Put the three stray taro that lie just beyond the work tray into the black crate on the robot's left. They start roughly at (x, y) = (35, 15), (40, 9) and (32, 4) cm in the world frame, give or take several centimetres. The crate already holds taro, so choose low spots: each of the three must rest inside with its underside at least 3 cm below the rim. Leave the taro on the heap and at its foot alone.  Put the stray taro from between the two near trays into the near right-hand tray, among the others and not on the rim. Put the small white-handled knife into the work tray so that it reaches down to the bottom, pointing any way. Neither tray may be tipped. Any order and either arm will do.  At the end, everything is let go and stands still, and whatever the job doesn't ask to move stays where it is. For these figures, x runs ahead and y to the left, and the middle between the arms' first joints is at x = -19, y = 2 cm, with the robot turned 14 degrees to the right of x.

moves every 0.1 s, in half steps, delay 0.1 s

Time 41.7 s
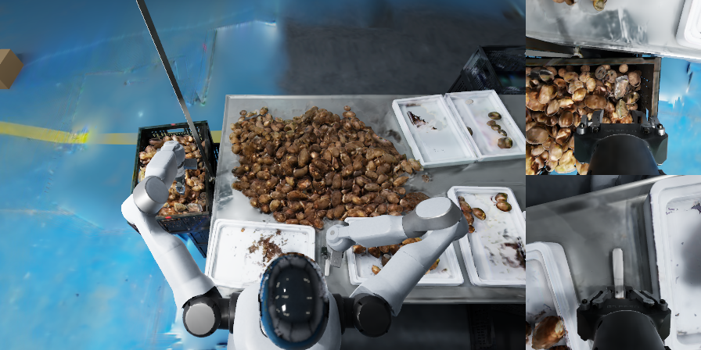C560 R566850341501600500403501524017e629710330 L399826420490599503511504401056e410701342

R482428496
R474402495
R434416496
R402444495
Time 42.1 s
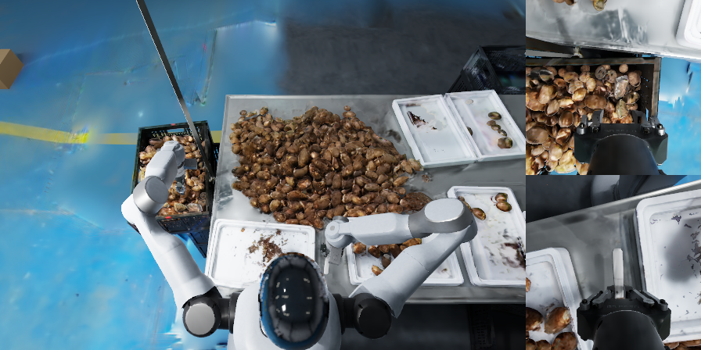C560 R562836340501600499403501525017e628703329 L399826420490599503511504401056e410701342

R384474491
R379492490
R384504491
R391510493e406542568
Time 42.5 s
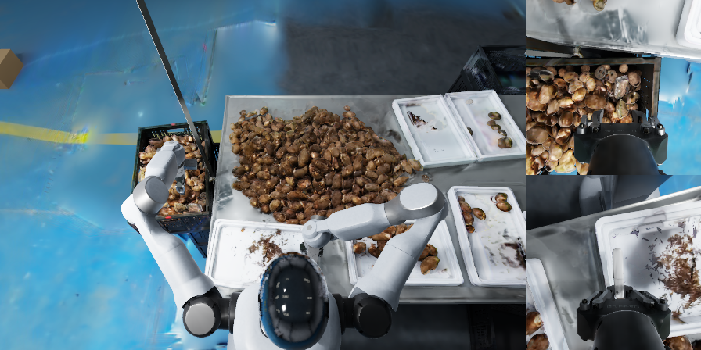C560 R539831338501600500403501525017e612703342 L399826420490599503511504401056e410701342

R420532494e425552553
R441552492
R471558495
R489554496
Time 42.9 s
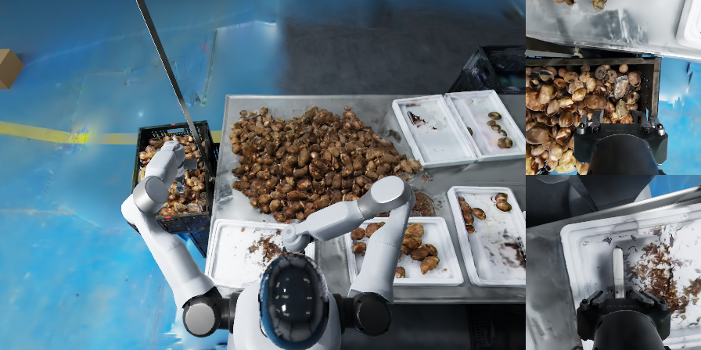C560 R524838337500600500403500524017e598712352 L399826420490599503511504401056e410701342

R502540499
R502528499e501532504
R502514499e506522501
R502504496
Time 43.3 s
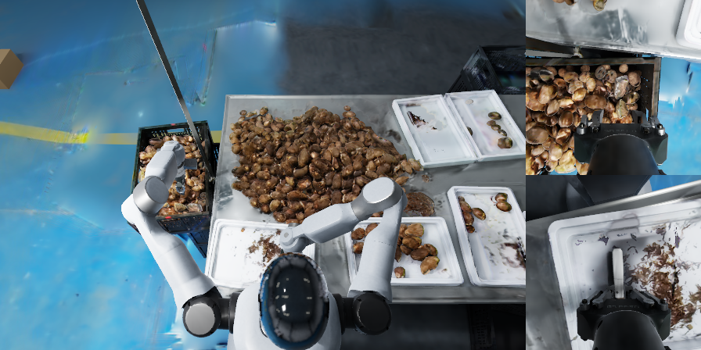C560 R523846337500600500403500523017e595718354 L399826420490599503511504401056e410701342

hold
hold
R502500499500500500517
R502500499500500500517
